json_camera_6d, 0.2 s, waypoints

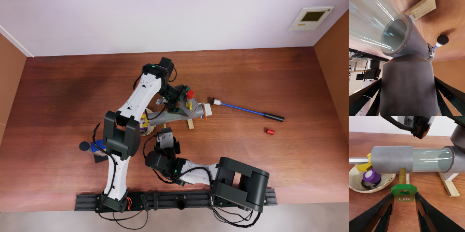R -41 84 859, -15 -65 75, 98 -18 5, 35. L 60 -36 825, 72 48 50, 36 -88 32, 74. Camera 903, -1 -35 -94
{"right": {"position": [-0.041, 0.084, 0.859], "rotation": [-0.099, -0.743, -0.662, 0.983, -0.176, 0.051], "gripper": 0.035}, "left": {"position": [0.060, -0.036, 0.825], "rotation": [-0.587, 0.049, 0.808, 0.365, -0.875, 0.318], "gripper": 0.074}}

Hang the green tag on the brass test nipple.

{"right": {"position": [-0.047, 0.075, 0.864], "rotation": [-0.111, -0.742, -0.661, 0.982, -0.186, 0.044], "gripper": 0.025}, "left": {"position": [0.049, -0.024, 0.850], "rotation": [-0.657, 0.039, 0.753, 0.364, -0.858, 0.362], "gripper": 0.063}}
